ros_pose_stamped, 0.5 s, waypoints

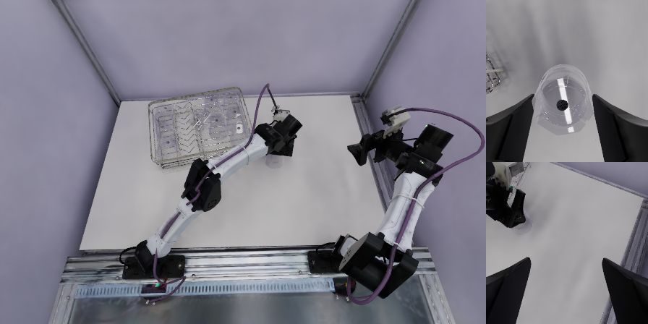R 298 -365 280, 85 41 -34, 44 -90 0, 90. L 409 -128 84, 61 -13 -78, -21 -98 0, 69. Camera -156 -6 947, 51 1 -86, -3 -100 -2
right_pose: {position: {x: 0.2981, y: -0.3652, z: 0.2795}, orientation: {x: -0.797, y: -0.186, z: -0.560, w: 0.128}}
right_gripper: {position: 0.0898}
left_pose: {position: {x: 0.4091, y: -0.1281, z: 0.0844}, orientation: {x: 0.939, y: -0.098, z: 0.329, w: 0.036}}
left_gripper: {position: 0.0694}

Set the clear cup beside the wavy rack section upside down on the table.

right_pose: {position: {x: 0.2979, y: -0.3648, z: 0.2789}, orientation: {x: -0.799, y: -0.182, z: -0.558, w: 0.127}}
left_pose: {position: {x: 0.4095, y: -0.1285, z: 0.0855}, orientation: {x: 0.937, y: -0.102, z: 0.332, w: 0.036}}
left_gripper: {position: 0.0898}
